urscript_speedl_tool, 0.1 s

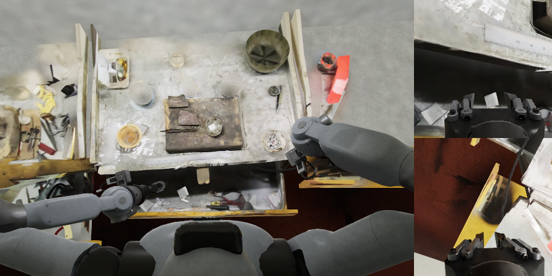R 412 961 286, 52 85 9, -41 16 90, 20. L -181 1216 244, 32 88 36, 90 -40 16, 55. Camera 1150, 0 94 34, 100 0 0

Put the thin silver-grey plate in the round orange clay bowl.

speedl(in_tool([0.000, 0.000, 0.000, 0.00, 0.00, 0.00]), a=5) # right
rq_move(197) # right
speedl(in_tool([-0.029, 0.035, 0.158, 0.45, -0.10, -0.28]), a=5) # left
rq_move(99) # left
